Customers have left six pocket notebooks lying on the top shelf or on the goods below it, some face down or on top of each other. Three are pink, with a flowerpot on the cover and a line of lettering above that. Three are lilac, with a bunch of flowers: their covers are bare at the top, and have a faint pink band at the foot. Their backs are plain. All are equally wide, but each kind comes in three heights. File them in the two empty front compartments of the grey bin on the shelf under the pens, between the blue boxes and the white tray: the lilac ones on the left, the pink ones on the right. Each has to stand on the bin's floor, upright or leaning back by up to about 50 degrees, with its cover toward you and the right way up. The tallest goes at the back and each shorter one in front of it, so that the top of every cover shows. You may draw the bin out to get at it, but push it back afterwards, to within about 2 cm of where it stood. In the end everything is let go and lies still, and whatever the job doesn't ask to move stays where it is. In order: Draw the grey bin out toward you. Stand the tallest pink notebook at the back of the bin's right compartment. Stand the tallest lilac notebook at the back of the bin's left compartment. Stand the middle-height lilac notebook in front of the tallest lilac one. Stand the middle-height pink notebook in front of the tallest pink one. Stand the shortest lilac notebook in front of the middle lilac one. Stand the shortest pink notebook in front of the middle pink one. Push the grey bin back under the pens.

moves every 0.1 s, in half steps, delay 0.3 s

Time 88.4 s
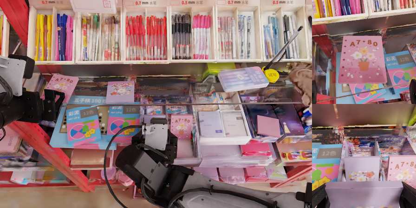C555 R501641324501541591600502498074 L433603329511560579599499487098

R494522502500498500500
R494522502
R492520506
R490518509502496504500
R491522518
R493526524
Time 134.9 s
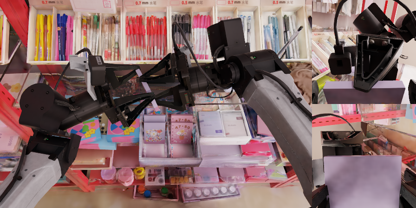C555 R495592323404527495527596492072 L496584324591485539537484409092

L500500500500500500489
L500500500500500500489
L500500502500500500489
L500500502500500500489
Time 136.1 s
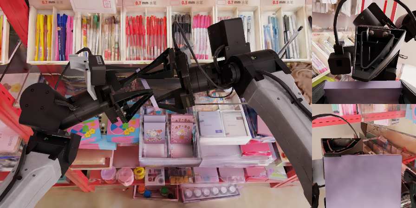C555 R495591323404527495527596492097 L497584324591485539537484408074

R528502499496502496500
R558502497494502492500
R558504495494502492500
R561530489497502486500 L504530490492488502500
R559558483497502480500 L509558482486476501500
R555562487499504478500 L509570478484470503500
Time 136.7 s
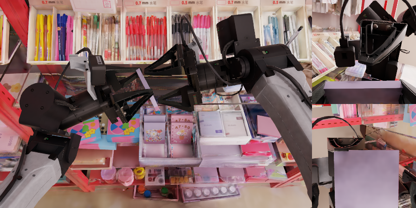C555 R502588325404529501529595494098 L497584324591485539537484408074

R563568487505508472500 L503576488484462507500
R565574479510512468500 L496578504481456511500
R557566475507510470500 L492576510481458513500
R563560477513512471500 L487574513483458515500
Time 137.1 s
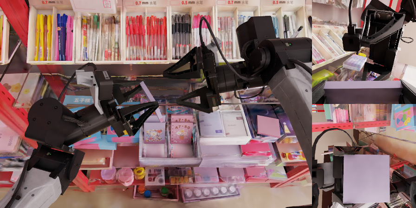C555 R511593325407537505537593496098 L499591319588488547544480413074

R569560483520512469500 L485572517483456517500
R557560489513510473500 L485562513487464515500
R559562491513512471500 L483560511487464517500
R563564491516512469500 L483560511487462517500
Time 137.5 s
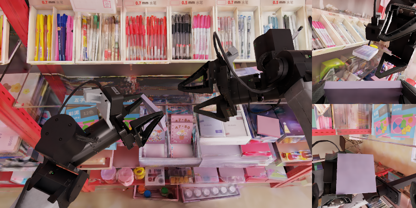C555 R521600322414548517549587500098 L500599318579497561559476423074

R561564489511512471500 L488554505489466515500
R567562489514514469500 L486560505487464515500
R569564489516514467500 L482562507487462517500
R561560489511512473500 L482554507489466515500
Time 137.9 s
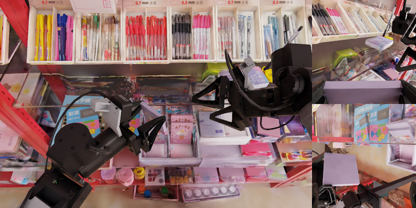C555 R530606320422556527559581502098 L501605318571505570569477432074

R563560491513512471500 L482556505487464515500
R568562493516512469500 L482562505485462515500
R560560493511510471500 L484560503485468513500
R564560497514512469500 L484554507485466511500
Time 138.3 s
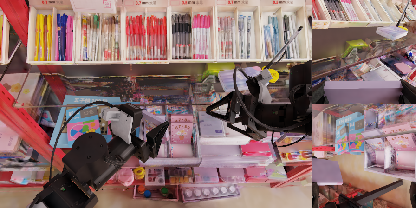C555 R541613318434564540571571503098 L501612318559514580580479444074

R568560501516514467500 L484544507488462509500
R560558501511512473500 L488534503492468508500
R566556503513514471500 L488534503492466508500
R570558507516514467500 L486530503492464508500
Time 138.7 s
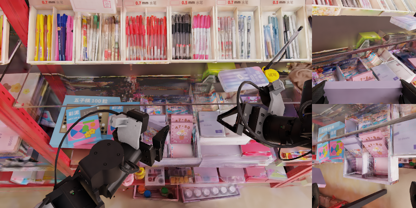C555 R551620317448568551580560502098 L502619318547523585588482456074

R560554505513512473500 L490524503492468506500
R564554505514512469500 L492528504490468507500
R570554507518514467500 L490530503490466509500
R562550505513512473500 L490526501492472508500
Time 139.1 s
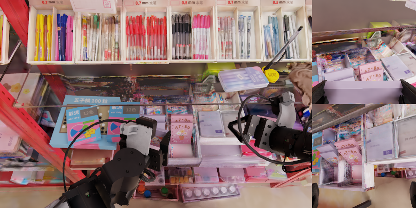C555 R561627317463570561587549498098 L503626317535531588594487467074

R564552503513514471500 L486528507492470510500
R570552507516516469500 L481526515491466512500
R558550503513514473500 L487520515494472510500
R562550503513514471500 L485520517492470510500
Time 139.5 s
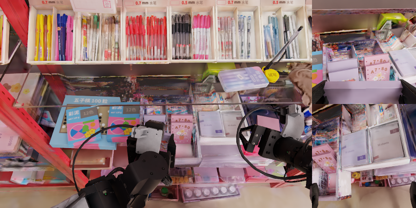C555 R571633317477568570593537494098 L503631317523537590597490479074

R570548505516516467500 L477520523492468510500
R562546505513514471500 L481516521494472508500
R561550513511516473500 L479522517496476508500
R559544523513516475500 L475526511498478508500
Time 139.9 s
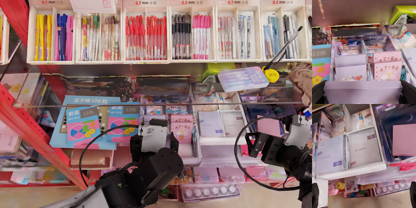C555 R580640317492564576596526488098 L504634320510543590599495491074

R559546525513518477500 L477526511498480508500
R545534518509514482500 L480516509500484506500
R539522522509512482500 L482512507502488504500
R533516526509510484500 L484510505502490504500
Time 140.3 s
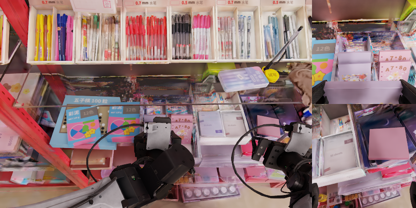C555 R588647319505560580597516482098 L504638321503546589600498498074

R529526523507508488500 L486512503502492504500
R521530519504508490500 L486514503502492504500
R515526517504506492500 L486512501504492504500
R513522515504506492500 L486514501504492504500
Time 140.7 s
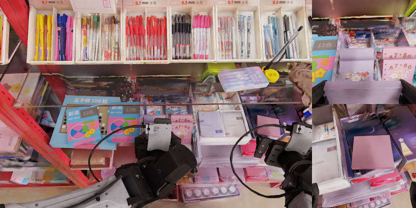C555 R593649322513556582597509478098 L503640322501547588600500499074

R513522513502506494500 L486516501504494504500
R511524511502506494500 L484518499502494504500
R510526508500504496500 L484520497502494506500
R504524504 L484518497502494506500
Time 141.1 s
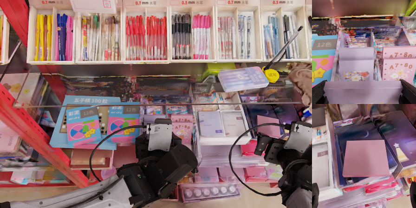C555 R596650325517553583597505477098 L504641322501546589600499500074

R502522500 L484516497502494506500
R498520498 L482514499502494506500
R496522496 L482514499502494506500
R496524496 L482514499502494506500
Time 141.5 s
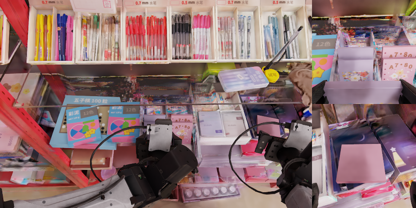C555 R597651327519551584597503476098 L504641322501546589600499500074

R494526494 L484512497502494506500
R494522494 L490506499
R496516496 L494500500
R500506500
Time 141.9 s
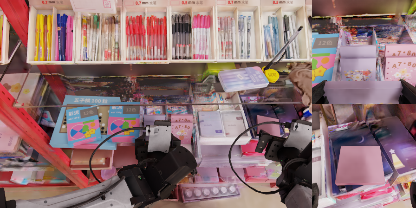C555 R597652327519551584597503476098 L502643322498546589600501501074

hold
hold
hold
hold
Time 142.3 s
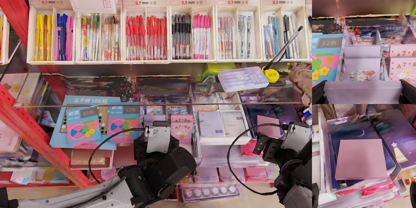C555 R597654326519553583597503475098 L502643322497545589600502503074

L500512500498502500500
L500522500
L502520500
L506510500
L510500502
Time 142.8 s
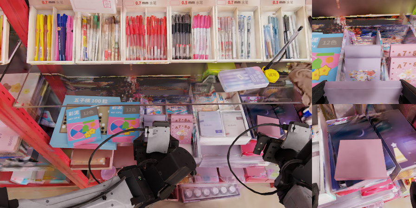C555 R597654326520552583597503475098 L501644322496545589600502503074

L510496502
L510504502500506496500
L512512505500506496500
L512520507500506496500
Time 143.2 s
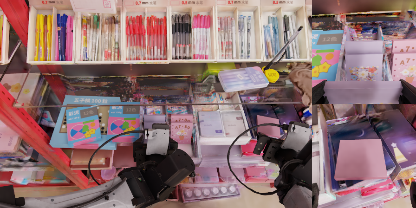C555 R597654326520552583597503475098 L501646322496545589600503503074

L514524509500506496500
L509528516
L505532524500504498500
L502534534
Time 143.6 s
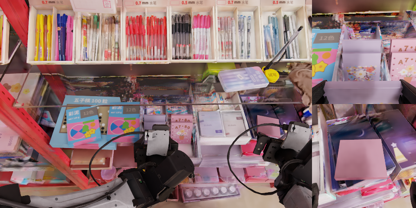C555 R597654326520552583597503475098 L502648322498545589600501502074

L504532536498504500500
L509520528
L513512527500506498500
L515508527502506496500
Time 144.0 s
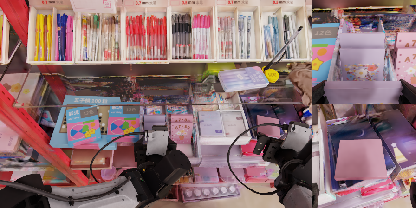C555 R597654326520552583597503475098 L501655326496546589600502503074

L512508531502506498500
L511504527502506498500
L511502523502506498500
L511502519
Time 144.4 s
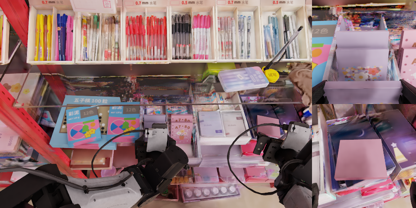C555 R597654326520552583597503475098 L501658329497546589600502503074

L509508516
L505510514498504500500
L505508512
L505504510
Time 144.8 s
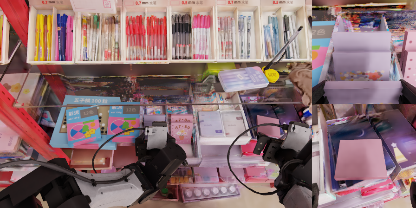C555 R597654326520552583597503475098 L501659331497545589600501502074

L508500508
L508498508
L508498508
L508498508
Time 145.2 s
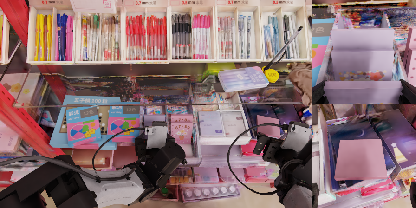C555 R597654326520552583597503475098 L501661332497546589600502503074

L508496506
L508496504
L506494504
L504496502
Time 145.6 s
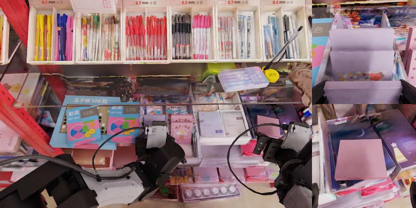C555 R597654326520552583597503475098 L501661332498546589600502502074

L502496502
hold
hold
hold
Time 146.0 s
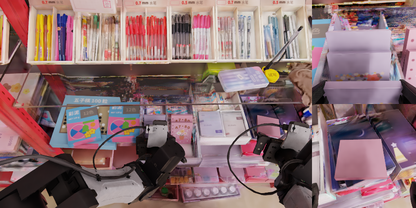C555 R597654326520552583597503475098 L502661333499546589600502501074

hold
hold
L498500500500500500517
L500500500500500500517
L500500500500500500511
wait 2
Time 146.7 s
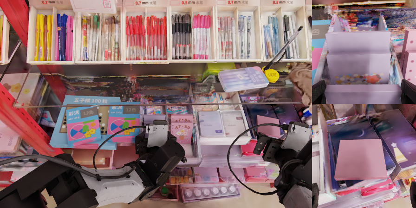C555 R597654326520552583597503475098 L502660333499546589600501501084

hold
R499508510504500498500 L497492476
R501516520508500496500 L496482452500498502500
R503518526508500496500 L495474434
R511506527510502497500 L492476427
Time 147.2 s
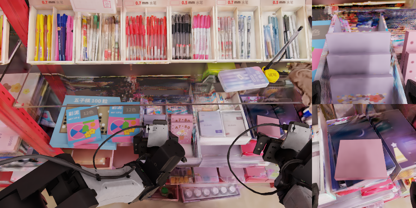C555 R597654326519552583597503475098 L502660333499546589600501501090

R517490527514504493500 L481488435498494504500
R517486523514504493500 L475500445498494506500
R513488517510504495500 L474506459498494506500
R515490519508504494500 L475508473498494506500
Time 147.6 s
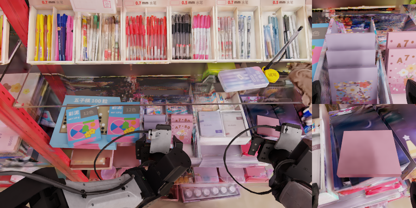C555 R596659329517552584597505477098 L505654325502544590600499499090

R515492523506504494500 L477508483498494506500
R515496525506506496500 L479508487498494506500
R517490521506506496500 L483506487
R519482523508506494500 L485502489
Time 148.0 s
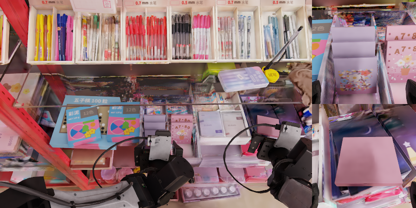C555 R596661331517551585597505478098 L504654321500545589600500499090

R521480525508506494500 L487500489
R521482529508504494500 L488500491
R523480529508504494500 L490504494
R521480525506506494500 L492506496
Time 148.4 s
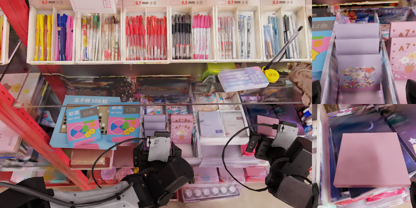C555 R595663332516551584597505478098 L503654320499546589600501501090

R517480519506506494500 L496504498
R517480515506504494500
R519480513506504496500
R519480513506506496500
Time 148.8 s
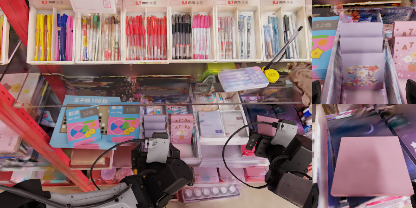C555 R596663335517551585597505478098 L501655319497546589600502502090

R517480513504504496500
R515482513504504496500
R512488507
R506496502
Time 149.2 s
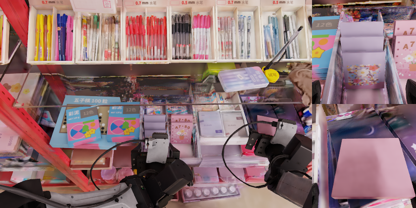C555 R596662335517550585597505478098 L501655319497546589600502502090

hold
hold
hold
hold
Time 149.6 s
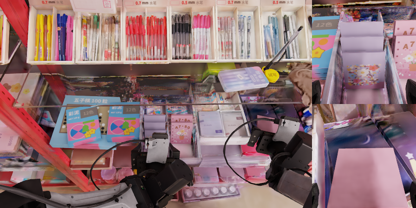C555 R598660336519548585597504477098 L501655319497546589600502502090

R500500500500500500494
R500500500500500500494
R500500500500500500489
R500500500500500500489
R500500500500500500489
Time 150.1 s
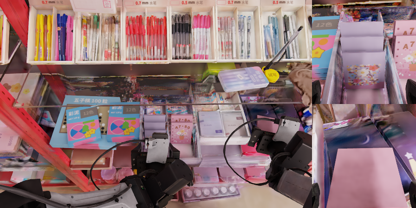C555 R598660336519548585597504476093 L501655319497546589600502502090

R500502500500500500489
R500500500500500500489
R498500500500500500489
R498500500500500500489
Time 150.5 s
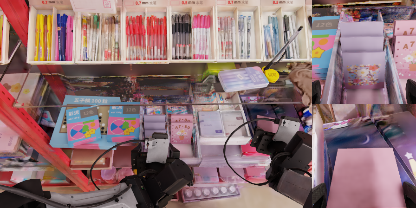C555 R598660336519548585597503476077 L501655319497546589600502502090

R498500500500500500494
R500500498500500500494
R485508473496496504494 L504478500502510492508
R471516448492492510504 L506456502503520486508
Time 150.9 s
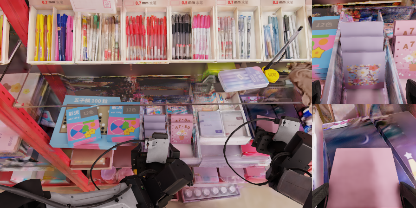C555 R598660336519548585597503476074 L501655319497546589600502502090

R459520436487488511500 L508448502501526484505
R444520425489484515500 L504446502501526486500
R432518422491478520500 L498456500498526492500
R434520427493478520500 L494472496496524498500
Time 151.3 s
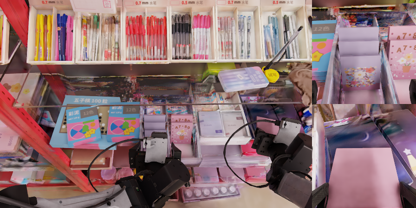C555 R597660332518550585597506476074 L502648319506544590600495495097

R432518424497478522500 L496464496498526498500
R428516422499476522500 L496460496498526496500
R426516420501476524500 L498460496498524496500
R419478440507472524500 L498442496501528490500
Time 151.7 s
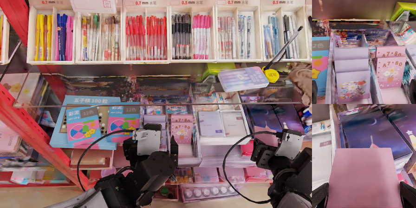C555 R591658322510550586598512481074 L502638319519540590598487485098

R412446456513466525500 L502426496503532488500
R397422473514458533500 L502408496507534482500
R391404483514454539500 L506398494509536480500
R388398488514452541500 L506404492507538482500
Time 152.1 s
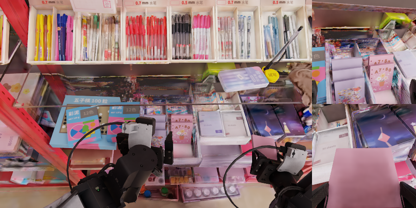C555 R583653313501544590598519489074 L499629319530537588595481475098

R389406486512454543500 L504410490505538484500
R389404484512454543500 L507410488505540484500
R393400485512456541500 L507410484507540482500
R399390487516456537500 L507408484507542480500
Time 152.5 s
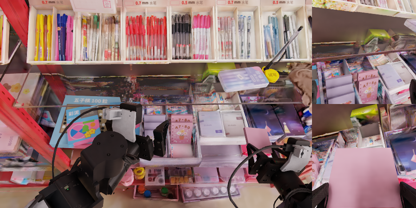C555 R571635312480533592595530510074 L497612320545527585588471463098

R402384489518458533500 L507406482505540478500
R408382489520462531500 L507404486505540478500
R412378492522464531500 L509404486505542478500
R416374496522466533500 L506400490509542478500
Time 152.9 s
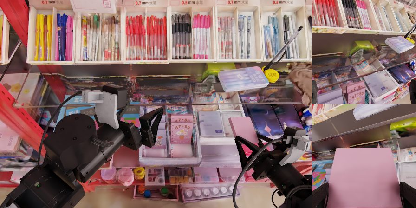C555 R556619311456520587584543533074 L494598320558519579579464451098

R420372502520466535500 L506396490511542479500
R423366508520468537500 L505394488511540479500
R425362516520468537500 L503392486513540477500
R427360518520470537500 L499394486513540479500
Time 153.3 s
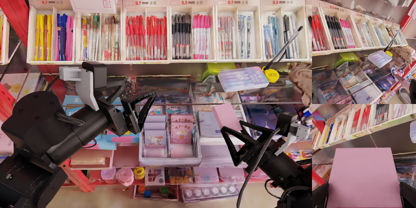C555 R540602310435504576566552554074 L492582320569508572568459439098

R429356516524470537500 L497390484515540479500
R431354515526472537500 L495388484515538479500
R433354511526470537500 L495390484515538481500
R433352509526470537500 L493392484515536481500
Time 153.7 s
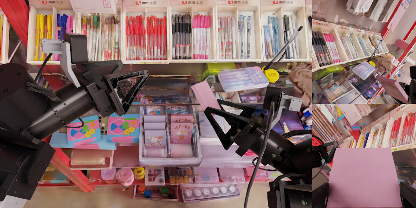C555 R526585314421488560543559568074 L490568321579497562554455429098

R436352507526470539500 L491394484515536481500
R436356505524470539500 L489398483515534481500
R436356503524470539500 L487398483513534483500
R452382502518476533500 L491422488507528486500
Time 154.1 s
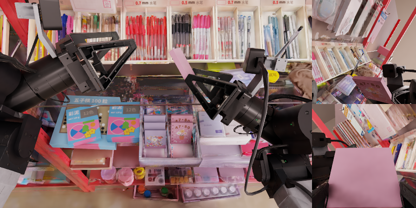C555 R513568319414471542518560578074 L488552321586484549538454419098

R470414500513484527500 L495446490502522490500
R484440497507490518500 L496470494498516492500
R488454497505492514500 L494480502496512494500
R488462499503494512500 L494484506494508496500
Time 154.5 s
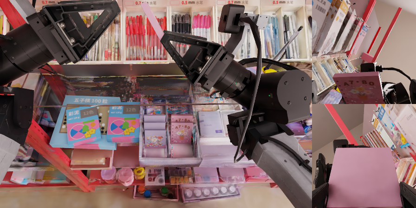C555 R503552321414457526498555583074 L487541322589475539525455414098

R490472503501496510500 L494488508494506498500
R492478506500498508500 L494490508496506498500
R492478508500498508500 L494492510496506498500
R492478506500498508500 L493494514496504498500
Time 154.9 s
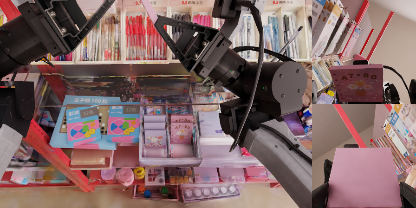C555 R499546321415450519489552585074 L487537321590472534518452414098

R492478506500498508500 L493494512496504500500
R496484506 L494494510
R498488506 L494496508
R500492504 L494500508
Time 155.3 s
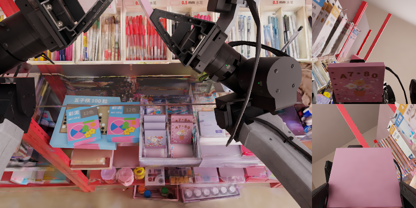C555 R498543322416449517486551585074 L486536322590471532515451414098

R500492504 L494502510
R502494504 L494504510
R502494506 L496504508
R502494504 L500502504
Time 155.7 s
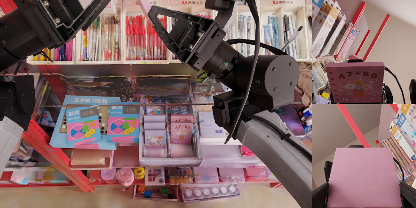C555 R497543322416448516485551585074 L486535322590470532514451414098

R500496504
hold
hold
R500502504
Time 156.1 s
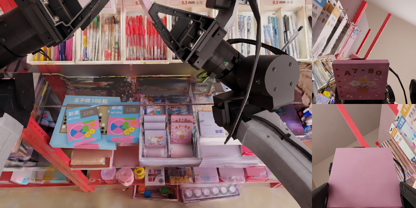C555 R498542322417446517485550585074 L486536323590471532514450414098

R500502502
hold
hold
hold
